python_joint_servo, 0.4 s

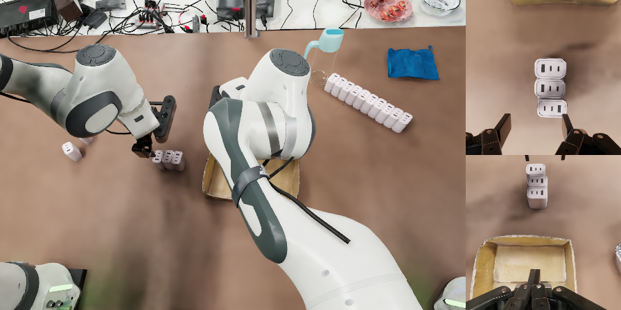R joints 121 73 -83 -108 95 109 -74, 358 58 135, 5 34 -94, 99 -14 0, 0. L joints -18 8 -14 -144 6 152 60, 401 285 87, 1 0 -100, -99 11 -2, 66. Camera 7 0 782, 46 7 -89, 4 -100 -5
right.servo_j([2.111, 1.273, -1.451, -1.892, 1.658, 1.896, -1.288])
right.gripper.move(0.000)
left.servo_j([-0.309, 0.136, -0.237, -2.519, 0.103, 2.661, 1.052])
left.gripper.move(0.066)

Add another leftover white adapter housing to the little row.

left.servo_j([-0.171, 0.019, -0.117, -2.603, 0.033, 2.619, 0.978])
